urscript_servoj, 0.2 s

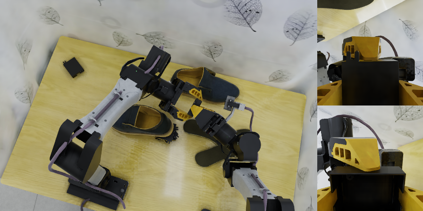R joints 17 87 23 69 -49 73, 296 -5 212, 40 91 7, 35 -8 -93, 64. L joints -13 94 71 -44 64 -91, 300 5 212, -4 -91 -40, 91 -20 36, 52. Camera 29 23 1051, 27 9 -96, 32 -95 0
servoj([0.2953, 1.5114, 0.3989, 1.2065, -0.8550, 1.2760]) # right
rq_move(83) # right
servoj([-0.2338, 1.6393, 1.2322, -0.7729, 1.1253, -1.5962]) # left
rq_move(113) # left

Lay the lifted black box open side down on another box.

servoj([0.2986, 1.5098, 0.3983, 1.2046, -0.8426, 1.2742]) # right
rq_move(0) # right
servoj([-0.2347, 1.6362, 1.2285, -0.7722, 1.1252, -1.5967]) # left
rq_move(221) # left
